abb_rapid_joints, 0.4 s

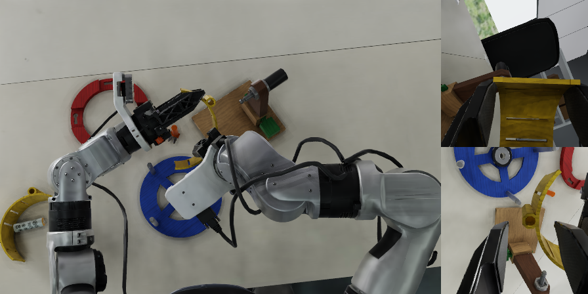R joints -107 -50 77 -26 24 47 60, 269 1 155, 24 29 -93, 72 58 37, 37. L joints -43 22 2 25 -85 58 -23, 375 16 161, 47 -88 12, -38 -7 92, 54. Camera 87 -5 919, 26 -2 -97, -6 -100 0
T_ROB_R: MoveAbsJ [-107.3,-49.7,76.6,-26.2,23.9,46.6,60.3], vmax, fine, tool0;
T_ROB_R: g_MoveTo 36.7;
T_ROB_L: MoveAbsJ [-43.2,22.4,1.7,24.6,-85.4,57.7,-22.5], vmax, fine, tool0;
T_ROB_L: g_MoveTo 53.8;

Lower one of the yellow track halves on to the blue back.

T_ROB_R: MoveAbsJ [-105.0,-47.4,78.4,-25.0,22.4,46.2,57.5], vmax, fine, tool0;
T_ROB_R: g_MoveTo 36.4;
T_ROB_L: g_MoveTo 12.3;
